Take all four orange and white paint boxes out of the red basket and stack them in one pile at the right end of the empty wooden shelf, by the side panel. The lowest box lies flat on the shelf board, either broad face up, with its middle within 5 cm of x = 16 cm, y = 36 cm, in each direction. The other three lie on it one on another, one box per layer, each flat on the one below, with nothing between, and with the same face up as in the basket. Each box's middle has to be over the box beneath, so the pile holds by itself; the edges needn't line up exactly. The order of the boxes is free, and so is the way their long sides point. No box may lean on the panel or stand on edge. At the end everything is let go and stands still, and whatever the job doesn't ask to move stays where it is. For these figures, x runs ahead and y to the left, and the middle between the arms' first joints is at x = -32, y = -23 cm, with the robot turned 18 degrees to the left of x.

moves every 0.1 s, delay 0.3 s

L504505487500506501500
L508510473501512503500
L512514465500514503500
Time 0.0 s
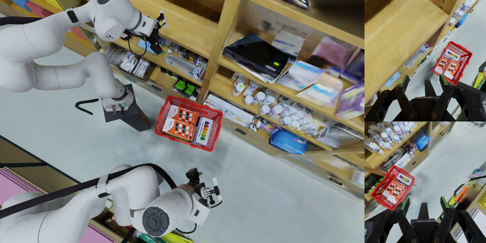C577 R525688222546588513528499404090e377645195 L476690393546588510526497404091e337645339

L512514469501513503500
L512515472501513502500
L513516471501513503500
L514516471500514503500
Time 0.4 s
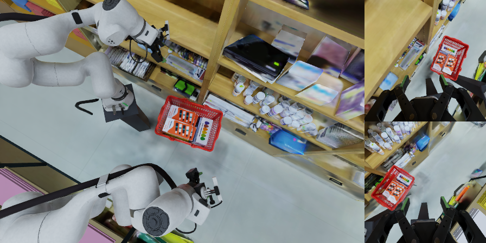C577 R525688222546588513528499404090e377645195 L479694382544590504510499401091e336644344

L514517473500514503500
L514517473500513502500
L513518474500513502500
L513519473501514503493
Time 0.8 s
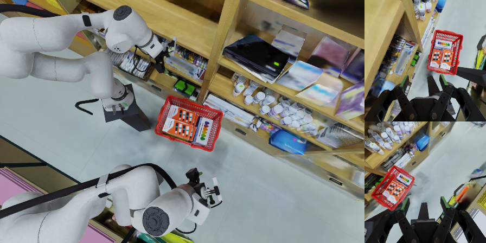C577 R525688222546588513528499404090e377645195 L484701370539592497490501401091e340639352

L514520474501514503493
L515519475500513503486
L515520476500513503492
L514520476500514503484
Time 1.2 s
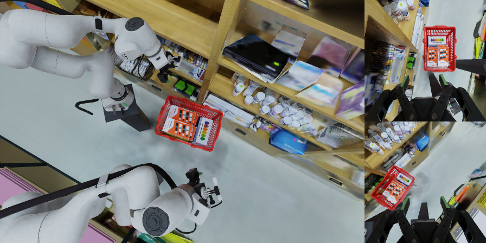C577 R525688222546588513528499404090e377645195 L489710358533594490467502406083e350631359

L515521475500514502491
L515521476500513502484
L515522477500513503492
L515522477500514503484
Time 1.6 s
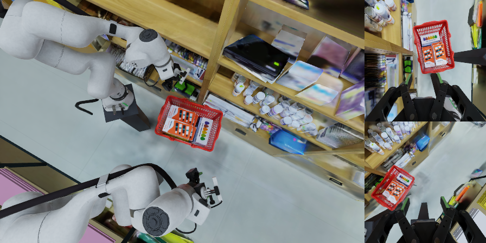C577 R525688222546588513528499404090e377645195 L494718349527595486451501413070e362625363

L515522477500514503492
L514523478501513503484
L514522478501513503492
L515523478500513503484
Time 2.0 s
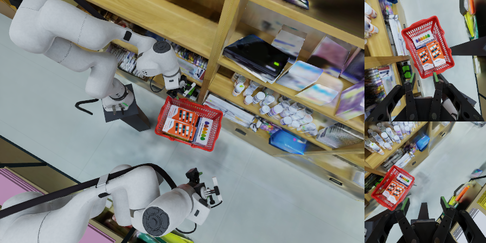C577 R525688222546588513528499404090e377645195 L499727339520596482434499425053e378620365

L515524478500513503492
L515525480500514503484
L515524480500514503491
L515525480500513503484
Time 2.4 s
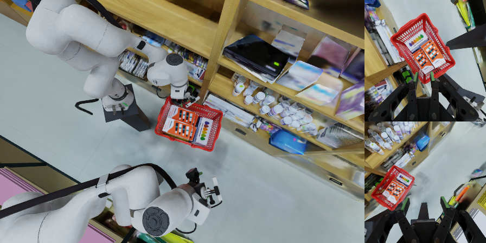C577 R525688222546588513528499404090e377645195 L504737330512597480421497439036e395618361

L514525480501513503492
L513526480501513503485
L513525481500513503492
L513526481500514503487
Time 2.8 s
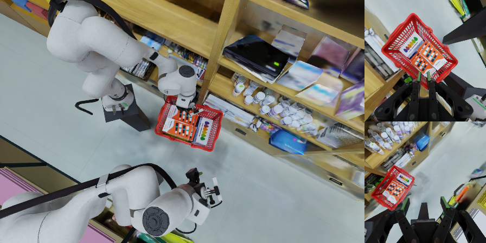C577 R525688222546588513528499404090e377645195 L510748321503598480410494457018e411619354

L514527481500514503494
L513528481501513503495
L513527483501513503500
L512527484501513503500
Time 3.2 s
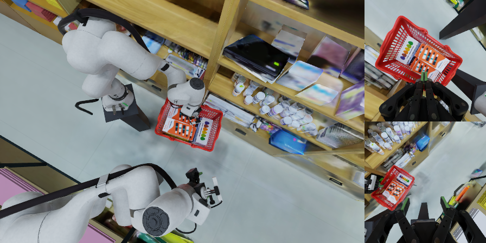C577 R525688222546588513528499404090e377645195 L514759314495598481403491476003e425624346

L513528485501513504500
L512530486501514504500
L512530486501514503500
L511530487500513503500
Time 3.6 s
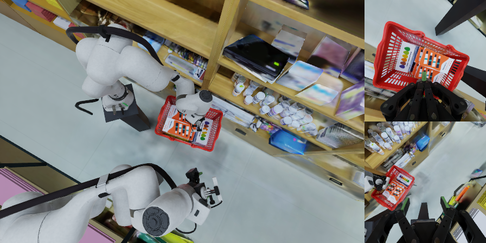C577 R525688222546588513528499404090e377645195 L519771306487598485401487495000e438632339

L510530488500513503500
L510531490501514504500
L510532490501514503500
L506519493501508502500
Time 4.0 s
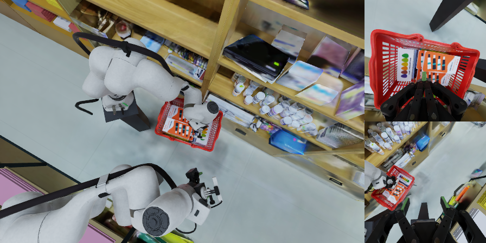C577 R525688222546588513528499404090e377645195 L523783300480597489403482515000e449643334

L505517496500503501500
L503515498500503501500
L504521496500503501500
L503515497
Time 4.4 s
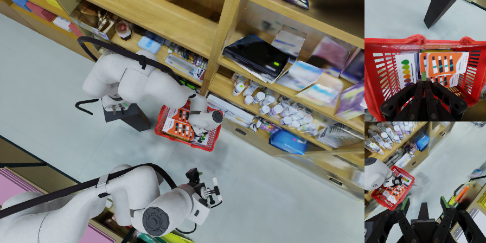C577 R525688222546588513528499404090e377645195 L525795297475597493407478529000e457654330

L503508498
L501507500
L501511500
L502511499
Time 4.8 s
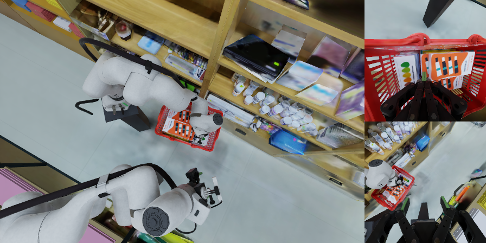C577 R525688222546588513528499404090e377645195 L526801296474596494408477532000e460659329

L502508499
L502507499
L501508500
L502508500
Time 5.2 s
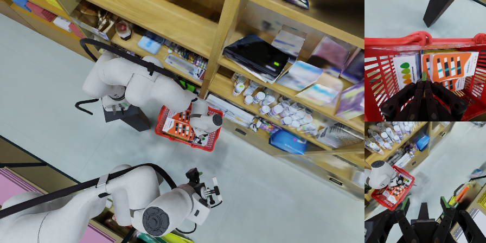C577 R525688222546588513528499404090e377645195 L526804296474596494408477532000e461661329

L501504500
L501501500
L501500500
hold
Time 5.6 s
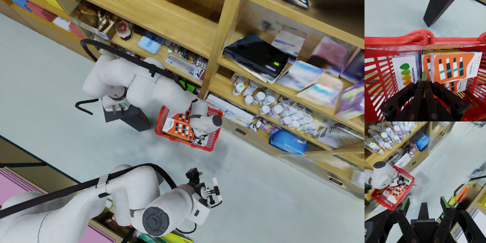C577 R525688222546588513528499404090e377645195 L527807296474596494408477532000e462663329

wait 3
L505504505
L510508511
L508514509
L503516503
L498522497501501502500
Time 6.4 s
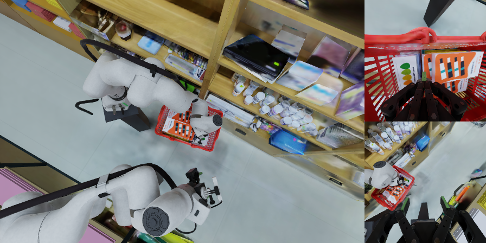C577 R525688222546588513528499404090e377645195 L528808297474596494408477532000e463664329

L499528499502501503500
L501528501502500503500
L502522500501500503500
L494509501
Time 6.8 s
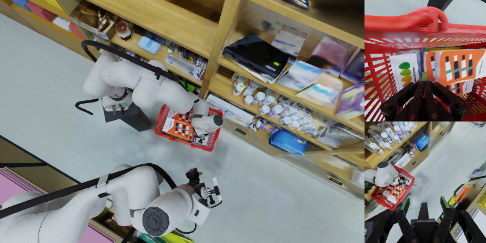C577 R525688222546588513528499404090e377645195 L528818298472596495409475533000e466671329

L488502502
L485499503
L483500504
L486501503
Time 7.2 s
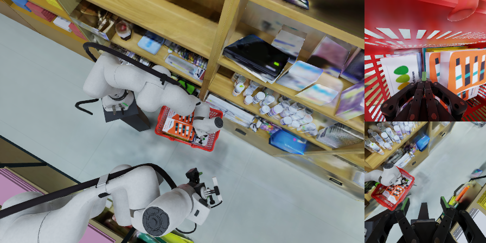C577 R525688222546588513528499404090e377645195 L528824299469595496410472532000e468678329

L486501503
L485500503
L484500503
L491494501
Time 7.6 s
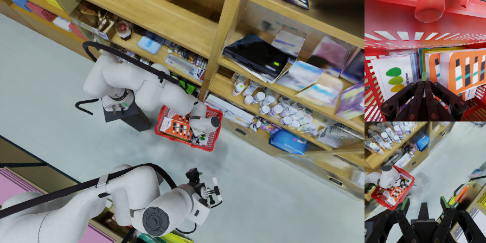C577 R525688222546588513528499404090e377645195 L523824300470595496409472532000e467674329

L498487499501500502500
L498480500502500505500
L496477502503500507500
L494486506502500504500
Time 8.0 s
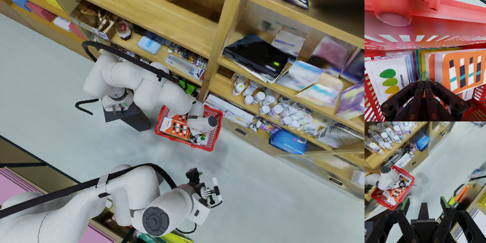C577 R525688222546588513528499404090e377645195 L520823300469595496410472532000e466671329

L494494507
L493500507
L494498506
L496497504
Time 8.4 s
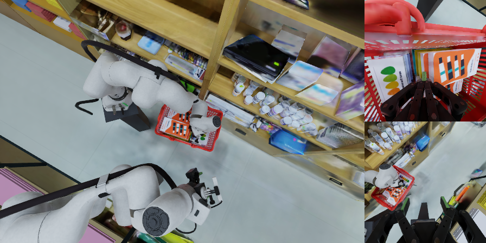C577 R525688222546588513528499404090e377645195 L518815301463593498412465532000e465668330

L495498503
L494500503
L493500502
L493500502
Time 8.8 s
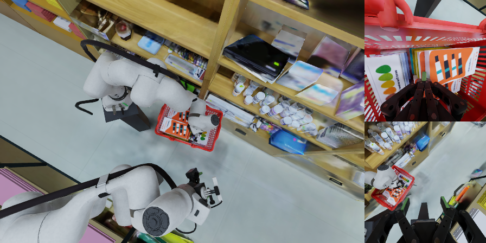C577 R525688222546588513528499404090e377645195 L516815303463593499412466532000e465666330

L494500502
L495500502
L495500502
L495500502
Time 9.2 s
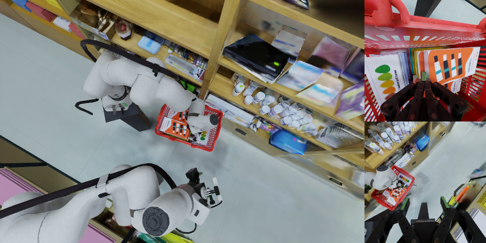C577 R525688222546588513528499404090e377645195 L516815303464593498411467532000e464665331

L495500502
L495500502
L495500502
L495500502
L495500502
L495500501
L495500501
L495500502
L495495502
L494490501501499503500
L492482502502499506500
L491478502503500509500
L490475503504501512500
L491474503505501513500
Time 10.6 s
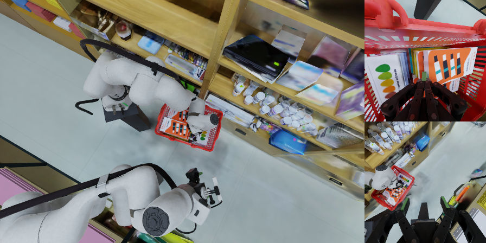C577 R525688222546588513528499404090e377645195 L515812303463593499412465531000e464664331

L492474503506500515514
L494476503506500516507
L494479503506500517517
L492480504506500517508
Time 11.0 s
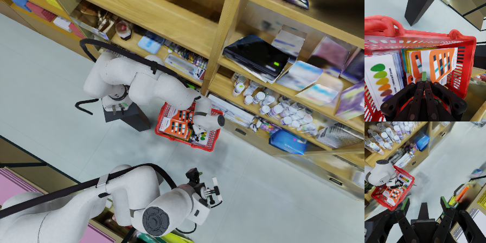C577 R525688222546588513528499404090e377645195 L513802304449586503418451529001e464664331

L491481504506500517520
L487481505507501517511
L486484506506501516513
L485485506506501516500
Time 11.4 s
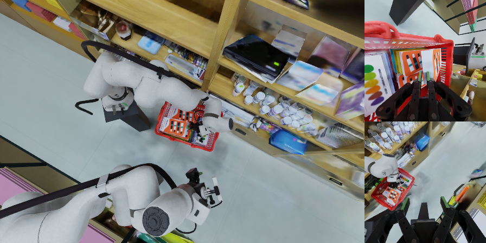C577 R525688222546588513528499404090e377645195 L511792304431572509431432525018e467672331

L487487505506500516500
L489490503506500515500
L494494502504500509508
L496493501502500504508
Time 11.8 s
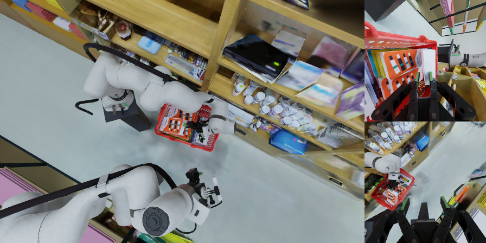C577 R525688222546588513528499404090e377645195 L505784307417553515449416518032e470683331

L495492501500500500517
L492491502499500499510
L491495502497500493510
L491499503496500488500
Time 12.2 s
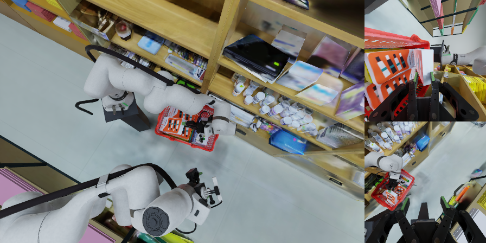C577 R525688222546588513528499404090e377645195 L503781308411543517459410514041e472691331

L490502503496500488500
L490504503498501492500
L493508502498500494500
L494507501498500493500
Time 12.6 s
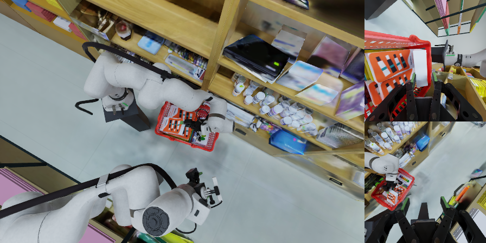C577 R525688222546588513528499404090e377645195 L500780309417553515449416518052e469676332

L496501501499500495500
L496500501498500493500
L497504500496500489500
L496502501497500491460
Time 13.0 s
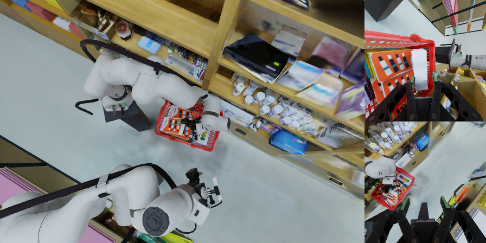C577 R525688222546588513528499404090e377645195 L498782310422561513442421521052e465665333

L495498501499500498460
L500501499500500501460
L501503499500500501461
L500500499500500500468
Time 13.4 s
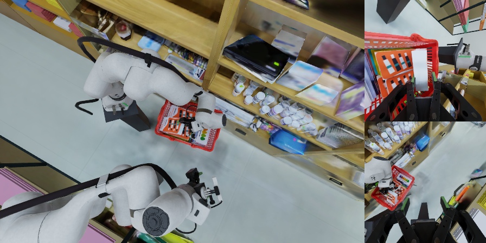C577 R525688222546588513528499404090e377645195 L497782310429570511433429523045e460656334

L500499499500500500468
L500499499500500500468
hold
hold
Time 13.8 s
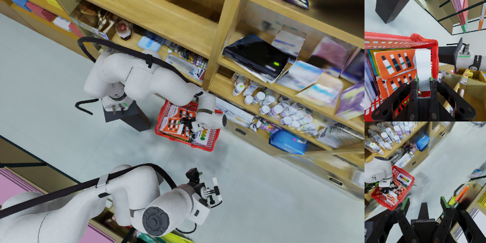C577 R525688222546588513528499404090e377645195 L497783310429569511434429524032e461657334

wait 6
L503486499500500501490
L507473498501500503490
L511454498504500510490
L515447498506500516490
L515452501507506515490
L515460502508512511490
L509464504508517507490
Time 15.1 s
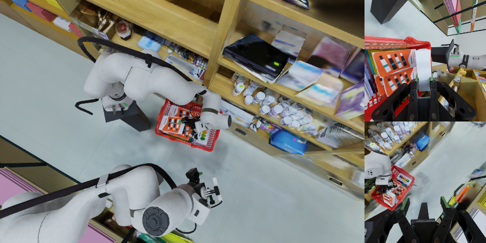C577 R525688222546588513528499404090e377645195 L499769309423562513441422521032e461658333

L508464505508518505490
L507466510507518503490
L506465511507518504490
L503465513508518504490
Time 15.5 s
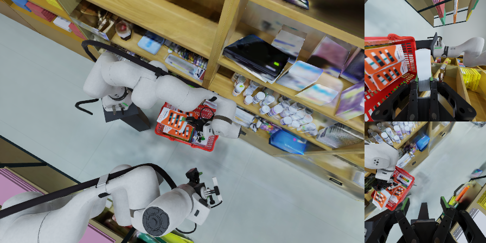C577 R525688222546588513528499404090e377645195 L503752309419548534457412520032e465669328

L501466514508519504490
L499466518507519503490
L497464521507519503490
L495464523507519504490
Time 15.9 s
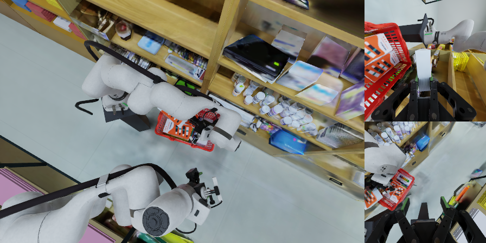C577 R525688222546588513528499404090e377645195 L505737313428538559468408521032e462669322

L494466523507519504490
L493467523507519504490
L492466523507519504490
L492465523507519504490
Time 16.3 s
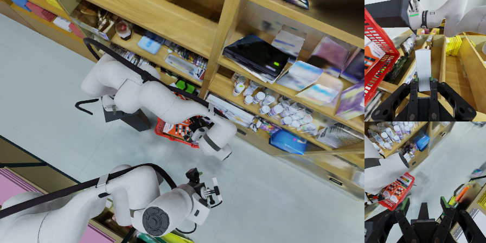C577 R525688222546588513528499404090e377645195 L503722320445528579478404518032e454657320

L492466521507520503490
L493466519507520503490
L494465517508520504490
L496465513508519504490
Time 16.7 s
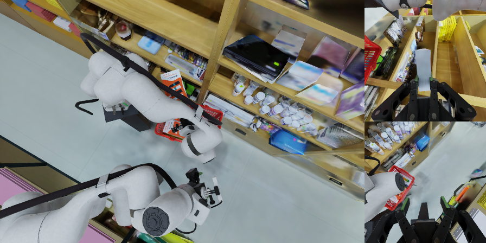C577 R525688222546588513528499404090e377645195 L499707329467517593488402513032e442642323

L498465511507519504490
L500464507507520504490
L502463506508520504490
L502480503505512502490
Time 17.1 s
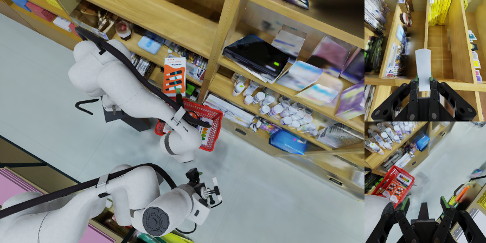C577 R525688222546588513528499404090e377645195 L496693334492505600496400505032e428630330

L503495502501504500490
L505503500
L504501499
L502498498
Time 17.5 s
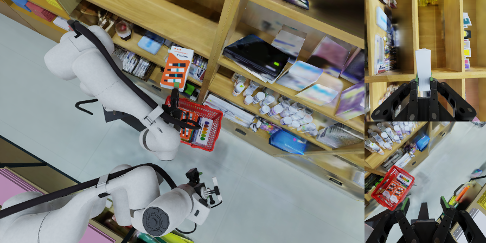C577 R525688222546588513528499404090e377645195 L495681336513498599500400498032e416623336

L501498499
L501499499
L501499499
L501499499
L502499499
L502499499
L502499499
L502499499
L502499499
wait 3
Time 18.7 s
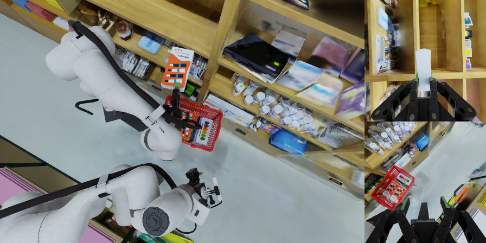C577 R525688222546588513528499404090e377645195 L496682336513499599499400499032e416623336

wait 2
L505500514501504500490
L510501528501507500490
L511502536500509501490
L512501535499508501490
L514501532500509500490
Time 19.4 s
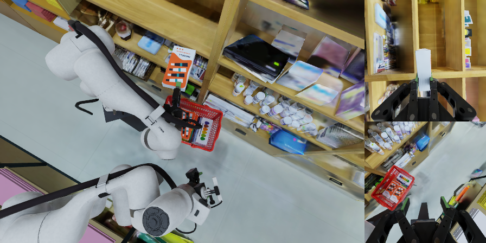C577 R525688222546588513528499404090e377645195 L498682338516497599499400497032e415623337

L514503532500508500490
L514504532499508500490
L514503531499508500490
L514503530500508500490
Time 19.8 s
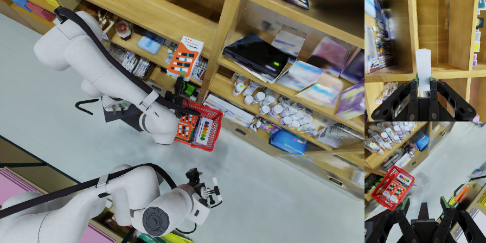C577 R525688222546588513528499404090e377645195 L504683352527497596500400497032e407619346

L514505532500504500490
L516505531
L516505529
L517506528
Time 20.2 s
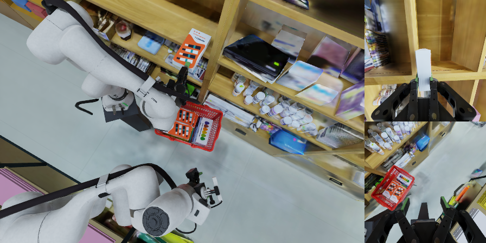C577 R525688222546588513528499404090e377645195 L509684365537497593499400497032e401618351

L516506529
L513505525
L513506524
L514506522
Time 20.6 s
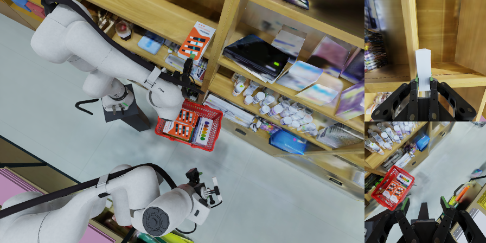C577 R525688222546588513528499404090e377645195 L517686379537497593499400497032e402618353

L510509517
L504511506
L500506496
L498503498
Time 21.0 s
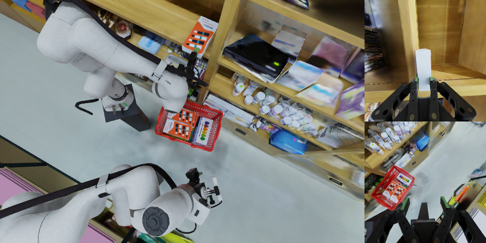C577 R525688222546588513528499404090e377645195 L521688387537497593500400497032e405618354

L498502502499500500520
L499502501499500500520
L499501500499500500520
L499502500499500500514
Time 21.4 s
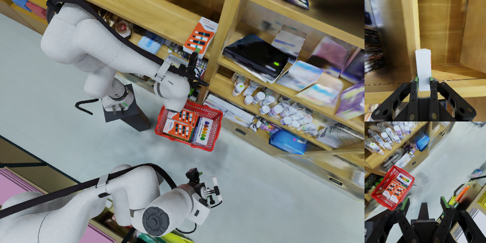C577 R525688222546588513528499404090e377645195 L522690387537497593500400497032e407618353

L499503500499500500505
L498504500
L498504500
L499504500
